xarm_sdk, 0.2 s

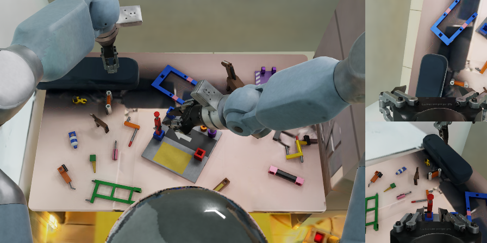R 522 -13 160, 37 53 -76, 82 -57 0, 28. L 714 114 196, 29 1 -96, -96 -5 -29, 104. Camera 5 8 1215, 43 -5 -90, -11 -99 0
right.set_servo_cartesian([521.6, -13.3, 159.7, 179.9, -40.4, 55.3])
right.set_gripper_position(233)
left.set_servo_cartesian([713.6, 114.1, 196.1, -163.1, -0.1, -87.3])
left.set_gripper_position(850)

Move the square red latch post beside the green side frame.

right.set_servo_cartesian([527.2, -2.9, 147.4, 179.9, -40.3, 55.4])
right.set_gripper_position(229)
left.set_servo_cartesian([713.4, 114.1, 196.0, -163.1, -0.2, -87.3])
